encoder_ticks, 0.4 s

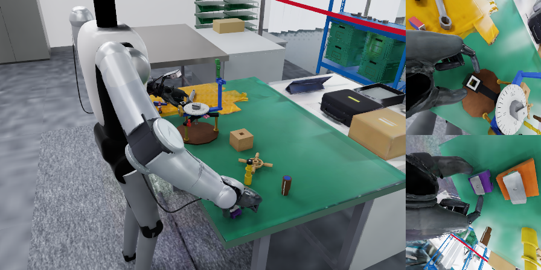R joints -8 -64 46 -67 25 -10 -17, 286 -511 15, 0 -1 -100, 98 22 0, 51, tips 80 126 74, 42 145 147, 26 99 68, 2 107 72, -20 113 68. L joints -4 6 -4 -81 -9 -25 3, 380 160 102, 10 -93 -34, -99 -11 0, 42, tips 54 -121 96, 5 -139 151, -8 -97 68, -29 -99 69, -49 -97 67. Camera -161 -1176 768, 38 77 -51, 90 -44 0
1962,1320,2567,1284,2334,1937,1851,51,80,126,74,42,145,147,26,99,68,2,107,72,-20,113,68,2006,2114,1999,1129,1943,1760,2077,42,54,-121,96,5,-139,151,-8,-97,68,-29,-99,69,-49,-97,67

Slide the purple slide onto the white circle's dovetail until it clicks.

1960,1327,2570,1293,2338,1935,1848,48,80,126,74,41,144,147,26,99,68,2,107,71,-20,113,68,2008,2113,1997,1127,1941,1762,2076,40,54,-121,96,5,-139,151,-8,-97,68,-29,-99,69,-49,-97,67
